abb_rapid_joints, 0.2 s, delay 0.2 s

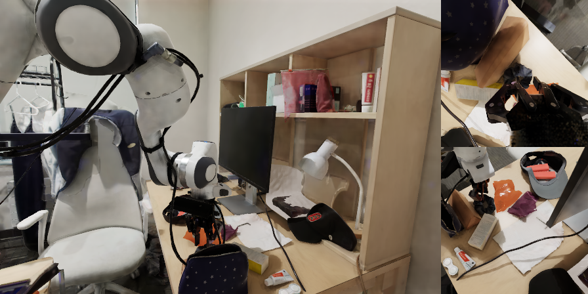R joints -29 38 37 -121 -41 145 11, 549 98 42, -2 -1 -100, -47 88 -1, 42. Camera 226 -487 469, 55 83 -14, 84 -55 2
MoveAbsJ [-28.7,37.6,37.3,-120.7,-40.7,144.5,10.8], vmax, fine, tool0;
g_MoveTo 42.2;

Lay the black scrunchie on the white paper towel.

MoveAbsJ [-26.4,40.8,34.8,-119.0,-42.9,147.1,13.3], vmax, fine, tool0;
g_MoveTo 42.3;
